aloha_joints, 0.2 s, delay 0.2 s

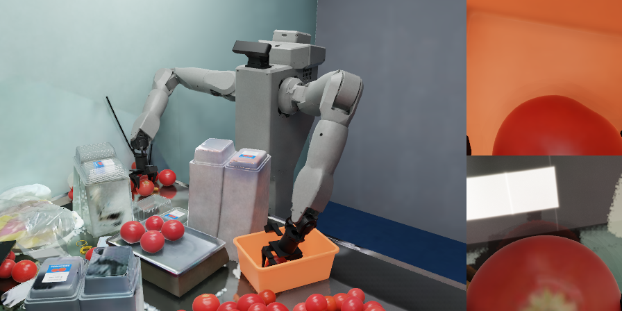R joints -35 -91 68 114 -18 -22 45, 389 -426 38, 10 23 -97, 98 -18 6, 71. L joints -59 139 0 -89 44 -29 20, 546 411 42, 9 -41 -91, -94 26 -21, 89. Torso joints -306. Base. Head 0 54. Camera 1649 1140 913, -73 -60 -34, -63 77 0
[-1.035, 2.432, 0.004, -1.551, 0.765, -0.503, 0.357, 0.98, -0.612, -1.593, 1.186, 1.986, -0.321, -0.376, 0.784, 0.78, -0.306, 0.000, 0.000, 0.000, 0.000, 0.946]

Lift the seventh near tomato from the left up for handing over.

[-0.945, 2.421, -0.044, -1.581, 0.767, -0.522, 0.405, 1.00, -0.620, -1.608, 1.184, 1.996, -0.330, -0.379, 0.798, 0.66, -0.306, 0.000, 0.000, 0.000, 0.000, 0.946]
